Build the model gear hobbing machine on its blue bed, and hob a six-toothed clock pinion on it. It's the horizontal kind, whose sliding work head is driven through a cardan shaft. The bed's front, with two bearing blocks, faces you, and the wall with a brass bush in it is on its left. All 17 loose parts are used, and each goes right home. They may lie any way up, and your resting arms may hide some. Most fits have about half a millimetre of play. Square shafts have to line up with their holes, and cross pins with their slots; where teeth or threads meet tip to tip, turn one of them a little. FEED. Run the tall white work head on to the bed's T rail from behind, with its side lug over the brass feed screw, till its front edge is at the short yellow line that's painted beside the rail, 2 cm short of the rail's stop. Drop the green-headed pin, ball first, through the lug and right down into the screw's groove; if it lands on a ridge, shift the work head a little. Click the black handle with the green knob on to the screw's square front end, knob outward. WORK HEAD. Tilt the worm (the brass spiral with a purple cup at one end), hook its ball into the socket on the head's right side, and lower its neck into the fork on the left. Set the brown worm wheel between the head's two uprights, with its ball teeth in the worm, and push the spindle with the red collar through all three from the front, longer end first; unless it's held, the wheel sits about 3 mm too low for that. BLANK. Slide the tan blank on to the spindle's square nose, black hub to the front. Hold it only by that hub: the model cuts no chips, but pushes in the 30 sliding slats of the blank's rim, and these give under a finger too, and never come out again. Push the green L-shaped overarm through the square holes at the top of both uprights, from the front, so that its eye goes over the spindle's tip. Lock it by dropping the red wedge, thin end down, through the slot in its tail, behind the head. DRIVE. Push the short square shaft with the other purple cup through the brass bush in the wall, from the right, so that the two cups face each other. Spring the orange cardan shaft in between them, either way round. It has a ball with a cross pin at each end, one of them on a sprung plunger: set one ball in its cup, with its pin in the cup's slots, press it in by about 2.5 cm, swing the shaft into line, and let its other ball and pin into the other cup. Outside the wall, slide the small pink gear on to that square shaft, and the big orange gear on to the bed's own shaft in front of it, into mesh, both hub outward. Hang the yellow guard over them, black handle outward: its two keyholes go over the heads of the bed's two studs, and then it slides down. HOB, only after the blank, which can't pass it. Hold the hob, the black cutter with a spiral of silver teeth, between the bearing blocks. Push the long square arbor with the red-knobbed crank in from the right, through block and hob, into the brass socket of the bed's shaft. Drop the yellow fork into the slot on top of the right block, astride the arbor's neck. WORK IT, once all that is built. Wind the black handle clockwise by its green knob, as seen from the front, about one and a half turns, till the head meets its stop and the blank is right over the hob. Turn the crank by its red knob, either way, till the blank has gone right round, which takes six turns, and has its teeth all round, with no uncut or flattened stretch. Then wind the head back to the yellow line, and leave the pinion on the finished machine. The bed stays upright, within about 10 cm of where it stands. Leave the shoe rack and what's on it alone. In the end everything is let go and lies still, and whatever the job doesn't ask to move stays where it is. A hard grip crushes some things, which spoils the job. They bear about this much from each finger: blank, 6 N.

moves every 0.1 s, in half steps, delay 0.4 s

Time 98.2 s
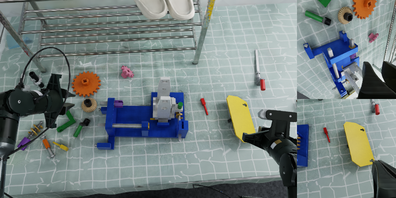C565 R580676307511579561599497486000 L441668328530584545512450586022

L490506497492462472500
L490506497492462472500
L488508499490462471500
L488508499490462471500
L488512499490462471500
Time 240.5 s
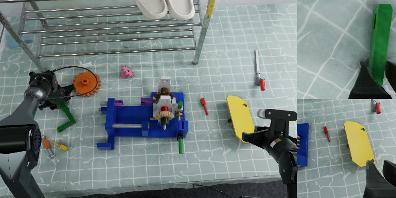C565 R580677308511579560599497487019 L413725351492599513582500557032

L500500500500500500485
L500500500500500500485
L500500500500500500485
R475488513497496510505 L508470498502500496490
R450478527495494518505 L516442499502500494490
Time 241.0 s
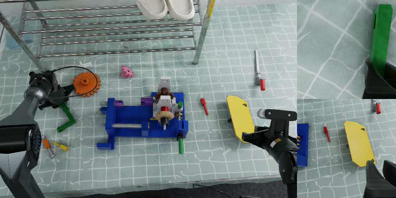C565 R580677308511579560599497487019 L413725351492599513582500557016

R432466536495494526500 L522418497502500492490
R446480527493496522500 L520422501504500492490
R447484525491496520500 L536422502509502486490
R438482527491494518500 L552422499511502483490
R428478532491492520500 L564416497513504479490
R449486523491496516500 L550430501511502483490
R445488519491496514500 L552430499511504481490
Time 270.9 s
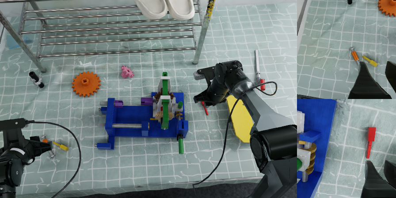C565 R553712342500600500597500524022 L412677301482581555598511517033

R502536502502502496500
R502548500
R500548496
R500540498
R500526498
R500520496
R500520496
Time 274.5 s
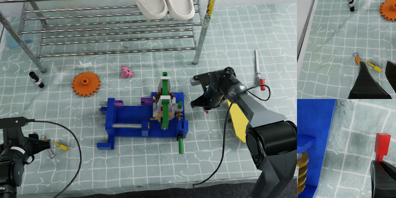C565 R552719343501600502597498526005 L410676304477577560597517515033

R488424495518490493495 L495488528511510519500
R488416493521490491495 L496486532511512521500
R486402491524488491495 L496484536515514521500
R482396493532484492495 L502480544519520525500
R482396495538480492495 L507476548520524529500
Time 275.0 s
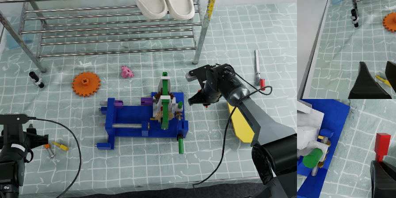C565 R548705342505599512594491534005 L408672310472566570595528511033

R484406499542474492495 L517474549520528531496
R486418503542472492495 L525472549522530531500
R485434509542470492495 L536474546522532529500
R483440511542470494495 L542476542521534527500
R479446513542468494495 L552478537521536525500
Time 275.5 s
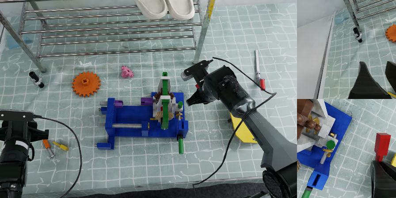C565 R544689340507595531588480543005 L408668317471552581590542505032

R475450513542466496495 L558478533521538525500
R471454510542466496495 L565482527519538525500
R470456508540464498495 L569486524519540523500
R466460504540464498495 L575490516517540519500
R464462502538462498495 L579492512517540517500
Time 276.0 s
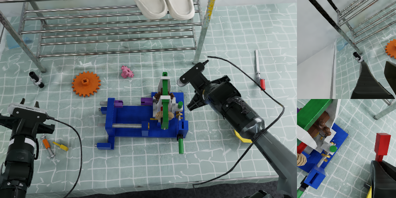C565 R540679341501584555577464553005 L415662325482532593580559495030

R460466496538462498495 L584496504515542517500
R456466492538460498495 L584498498515544519495
R453468485536458498495 L587504491513546519490
R451470481536458500495 L591506485513546517493
R451470473534458500495 L591510479511546513500
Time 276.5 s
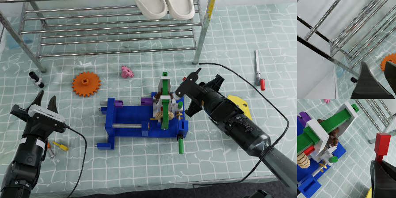C565 R533675341487569571562450560005 L429658328505518598567572484030

R450472469534458502495 L590512473511546511500
R450472465532458502495 L588514465510546509500
R448472461532458502495 L586518459508546508500
R463474472524470501495 L560514471504532506500
R464474468524470503495 L558516467504532506500
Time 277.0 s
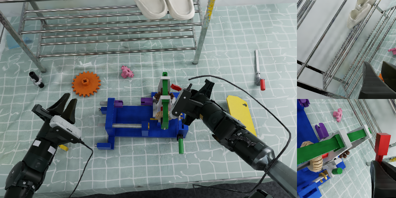C565 R524673337466554577543436564005 L447658325534509594551582474021

R462476462524466505495 L562518459504536506500
R468476466520472505495 L550518467502530504500
R466476462520470505495 L550518459502532504500
R464478458522468505495 L555520451502536502500
R470480462518472505495 L546518458500530502500
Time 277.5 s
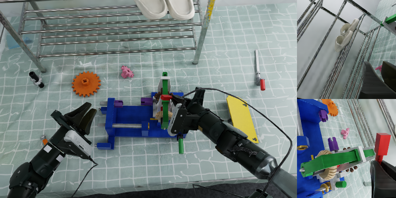C565 R516672331448543574528427562005 L461659317557506582538586467021

R470480460518470505495 L547518452500532502500
R468478456520468505495 L549518445500536502500
R474480463516474507495 L541518452500530500500
R472484460516472507495 L541518446500532500500
R470486456516466505495 L541518438498536500500
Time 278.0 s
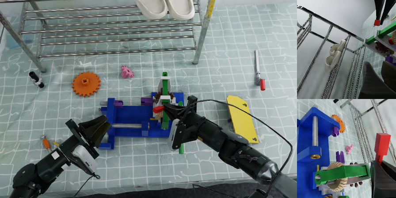C565 R509672323432534565516420559005 L471662308574505567528588462021

R474488463514472505495 L533516448498530500500
R472490464512470505495 L540512458498528498500
R474494471508470504495 L544510468498526496500
R475494473508472504495 L543508476500524496500
R475496473506468504495 L527502489500514496500
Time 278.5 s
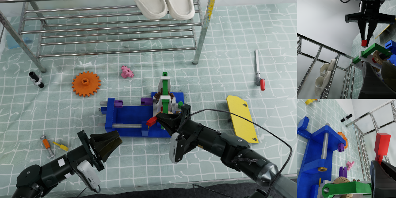C565 R503671314419527552506415553005 L479664297588505548518589458021

R477496475504468504495 L512500497
R479496477504470504495 L504498502
R485490487504480504495 L502498504
R490490491502484504495 L502498506
R492492492502484502495 L502498506
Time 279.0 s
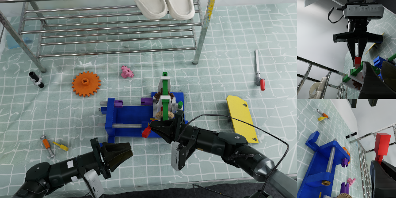C565 R498671308409523535497413549005 L486667290594505533511589456021

R493494488502482502495 L502500506
R493494486500480502495 L502498504
R493494488500480504495
R494492494500486502495
R496492498500492502495
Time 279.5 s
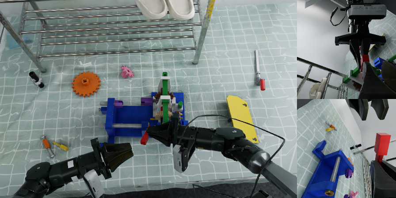C565 R496672304405522522491412547005 L487667290595504532511589456021

R498490504
R498490506
R498490506
R498490506
R500492504
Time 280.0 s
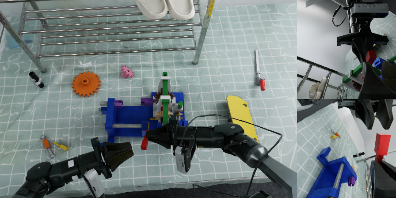C565 R496673301403521512487413547005 L487666290594504533512589455021

R500496502
hold
hold
hold
L515502511498498502500
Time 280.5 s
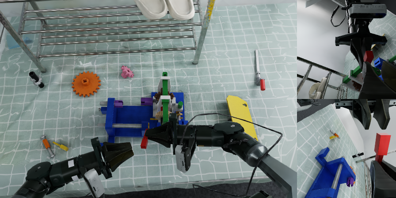C565 R495672302403520512487412547005 L487666290595504532512589455021

L529504518498496502500
L531506524498492502500
L527508521500492502500
L521506517
L519506513
L517506511
L516504509
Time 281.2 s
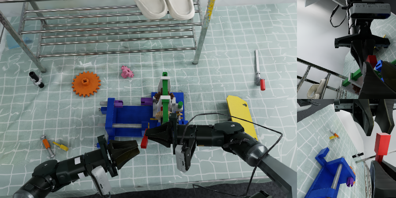C565 R495672302403520511487412547005 L491666292594504533513588454021

L516504509
L510502507
L504500502500500502500
L502496500500502500500
hold
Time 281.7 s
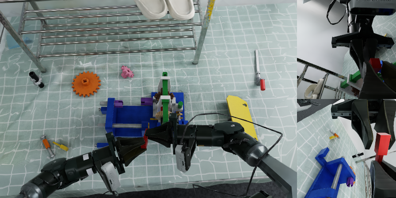C565 R495672302403520511487412547005 L496668294594505534513587453021

hold
hold
hold
hold
hold
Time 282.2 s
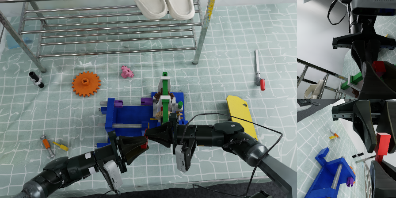C565 R495672302403520511487412547005 L497667295594505534513587453021

hold
hold
hold
L500500500502500500479
L500500498502500500479
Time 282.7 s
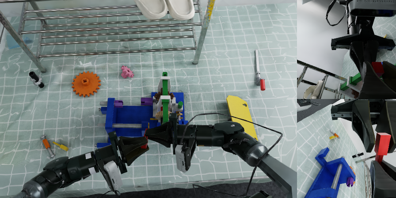C565 R495672302403520511487412547005 L497668294594505533512587453021

L500502498500500500489
L498502500500500500489
L498502500500498500489
hold
R500500500500500500518
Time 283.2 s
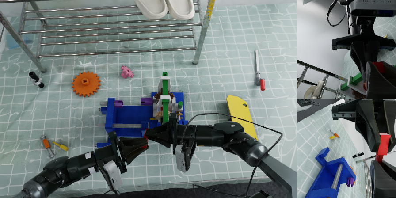C565 R495672302403521511487413547005 L497667294594505533512588453011

R500500500500500500518
R500500500500500500512
hold
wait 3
R530492506500504500500
R557484511500510500500
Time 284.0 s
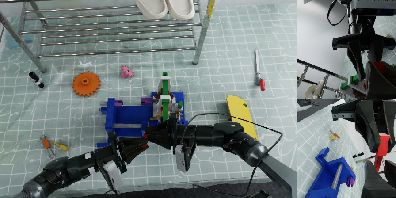C565 R495672302403521511487413547022 L497668294594504534513588453011

R558484507500510500500
R547484523500518502500 L513502527490496505490
R536482544500528502500 L523504555479490511490
R529482550502530502500 L527504566477488513490
R533480560500538504500 L528502572475484511490
R540476568502542504500 L530502576473480511490
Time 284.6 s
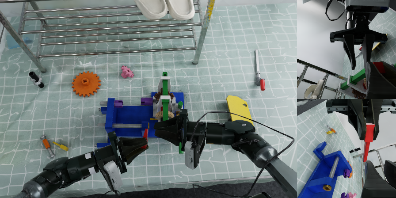C565 R502669305403520517490412547022 L497668295594505534512587453012

R537478562500538504500 L526500568477482509490
R543478562500540504500 L526496573476478507490
R549474563500542504500 L526494579474476505490
R543476552500536504500 L523494565480480503490
R549474555500538506500 L520494567478476503490
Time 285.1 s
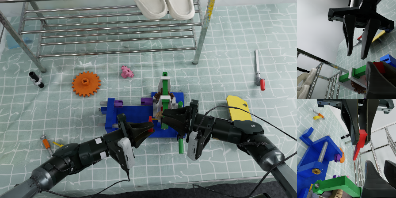C565 R508666315408518536501411546022 L502668308589518542512580441012

R559472559498542508500 L522492573478472503490
R548476547500534506500 L517492559482478501490
R556476545498536506500 L517490561482474499490
R566474548498542508500 L518486567480470497490
R579470552495548510500 L520482575476464495490
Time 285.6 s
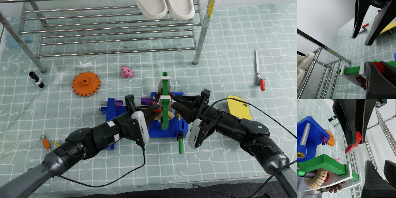C565 R516663325419516556514412545022 L506667322580528553520570432012

R585472551493552512500 L516480577473460489490
R590474545491550514500 L512480571475458489490
R592476539491550514500 L512480567479460489490
R594480531491550516500 L509478561481458489490
R595482525489550515500 L507478558483458487490
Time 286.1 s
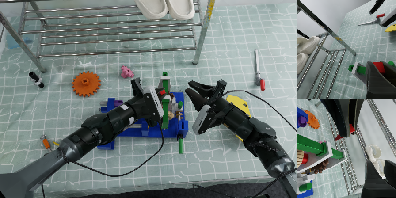C565 R527659335435514575529414541022 L510665335568536564536560428012

R595486517489548515500 L503478552485458485490
R596490511487548515500 L503478548487458483490
R592494503485546519500 L502478542487458483490
R590498497485546521500 L500476540489458483490
R589502491485544521500 L496478534489458481490
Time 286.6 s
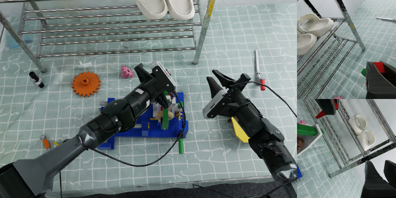C565 R545656343461515591549420534022 L513662348551542575561544434012

R587504485485544521500 L494480530489458479490
R581508478483542521500 L495482524489458477490
R578512472481540521500 L493484520491458477490
R572516466481538523500 L493486514493458478490
R566520461479536523500 L491486512493458478490
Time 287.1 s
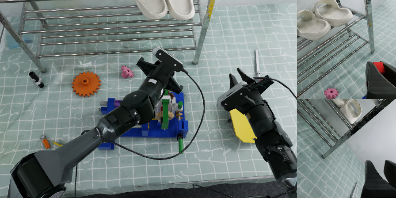C565 R562656344488522597566429525022 L513659355533545583582529451012

R558524457479536527500 L490486507495458478490
R551526453478536529500 L488488505495458478490
R543528448478534531500 L488512501497464480490
R539530444476532531500 L488534501499468484490
R529532439476530533500 L490528503500480492490
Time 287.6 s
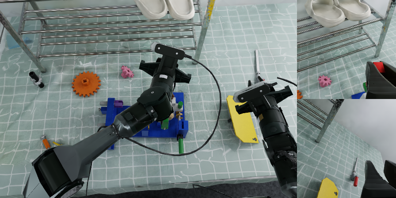C565 R576660338509535593582444513022 L513658357515549586596512476012

R519532437474528533500 L492514506502488498490
R510534434474524533500 L496502506
R504534434474522533500 L498494504504498502490
R493532436476518531500 L500492504
R487528441479514527500 L500492504504500502490
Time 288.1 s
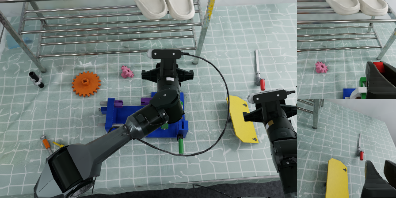C565 R584667329520553583593464501022 L512662357504551586600499497012

R487522449481512523500 L500490506
R486516457485510519500 L500490506
R486510463487508517500 L500490506
R488506469491506514500 L500492506
R489504473493504512500 L498492504
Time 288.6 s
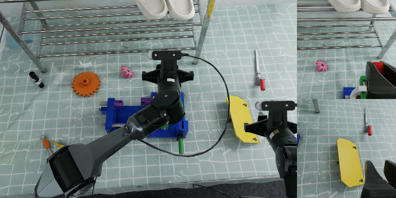C565 R584674317518570570598483492022 L512663356503552586600499497012

R491504476493504510500 L498494504
R491504476493504510500 L498496502
R491504476493504510500 L500496502
R491502477494502508500
R495500484496502506500
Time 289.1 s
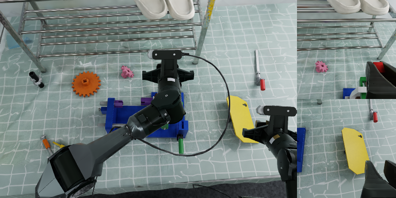C565 R581676312513576563599492489022 L512662357503551586600499497012

R497498490
R498498492
R498498492
R498498492
R500498494
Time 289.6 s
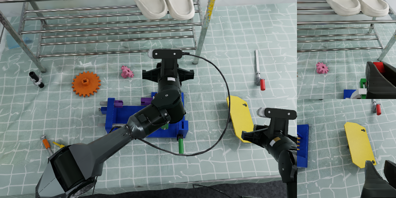C565 R580677309510579560599497487022 L512661357502550586600500497012

R500498496
hold
hold
hold
hold
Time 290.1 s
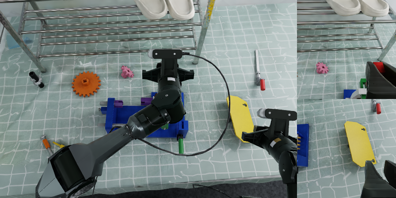C565 R580677308510579560599498486022 L512661357502550586600500497012

L500504502502502500490
L502508504
L502512502
L504514502
L502514502
L502512502
L502510500
L500508500
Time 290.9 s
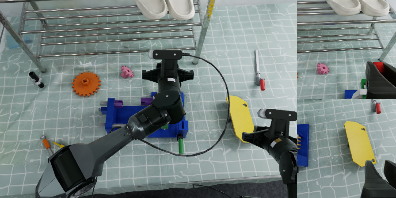C565 R580677308510579560599497487022 L512662357502550587600501497012

L500506500
hold
hold
hold
hold
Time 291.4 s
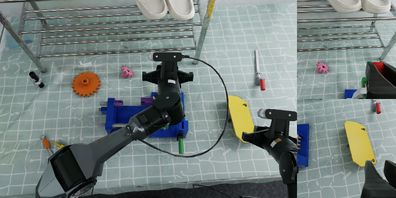C565 R580677308510579560599498487022 L512664357502550587600501497012

hold
L498494500
L496494502
L496498504
L496504506
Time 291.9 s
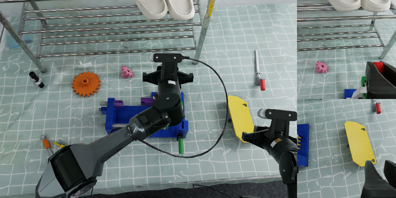C565 R580677308510579560599498487022 L512665357502550587600501496012

L498508504
L498508502
L498506502
L498504502
L498502500
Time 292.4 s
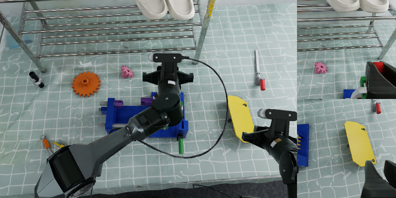C565 R580677308510579560599498487022 L513665357504550587600500496012

L498502500498498502490
hold
hold
hold
L498504498
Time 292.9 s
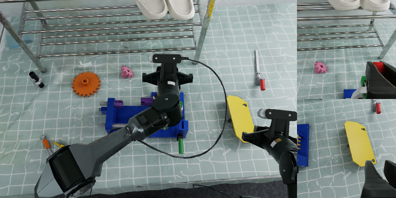C565 R580677308510579560599498487022 L512666357504550587600500496012

L500506498
L500506500
L500504500
L500504500
L502504500
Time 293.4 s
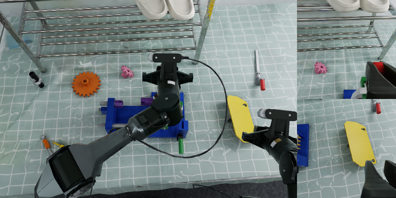C565 R580677308510579560599498487022 L512665357504550587600500496012

hold
hold
hold
hold
hold
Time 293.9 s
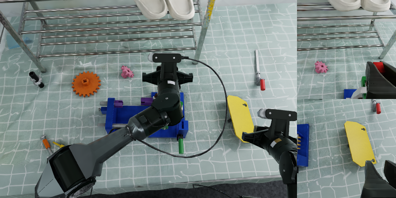C565 R580677308510579560599498487022 L512666357503550587600500496012

L500504500
L502508502502500498490
L502510500
L500516500
L502518500
L502518502500502502490
L502520502
L502522500
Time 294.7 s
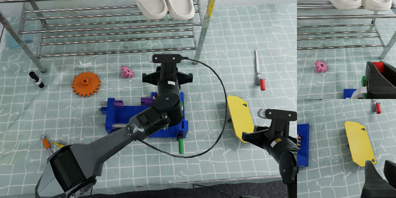C565 R580677308510579560599498487022 L512667357502550587600500497012

L504526500
L504526500
L504522502
L504522502
L504522500
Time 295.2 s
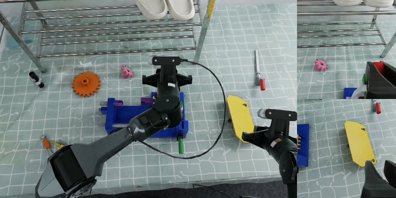C565 R580677308510579560599498487022 L512669357502550586600500497012

L504520500
L502522500
L502522500
L504522500
L504520500
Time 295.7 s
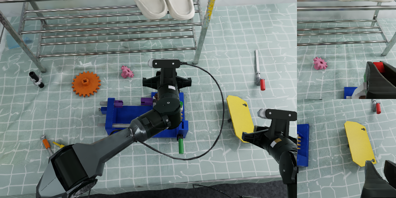C565 R580677308510579560599498487022 L512673357502550586600500498012

L504520500
L504526498496502502490
L502532498494502502490
L502536496492502502490
L502540496492502504490
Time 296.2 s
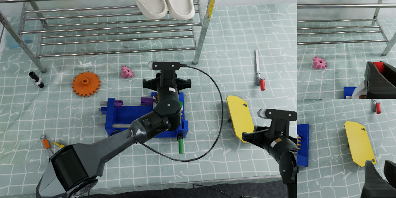C565 R580677308510579560599498487022 L512674357502550587600500498012

L502546496492500504490
L500546496492500504490
L500544496492500504490
L500544496490500503490
L502538496492502504490
L502532498494502504490
L500520500498502502490
L502514500
L502514500
L502508500500504502490
